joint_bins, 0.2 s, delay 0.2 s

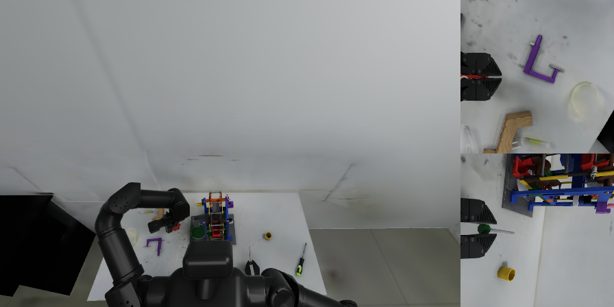R joints 52 -65 49 -137 0 -18 -70, 161 -196 84, 93 6 -36, 10 -99 8, 16. L joints -128 28 -139 -115 -54 -66 -28, 348 265 97, 7 28 -96, 89 41 19, 4. Camera -91 -56 1232, 67 -3 -74, -2 -100 2

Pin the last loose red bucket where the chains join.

120 115 120 127 131 137 135 0 125 131 131 112 117 140 110 0
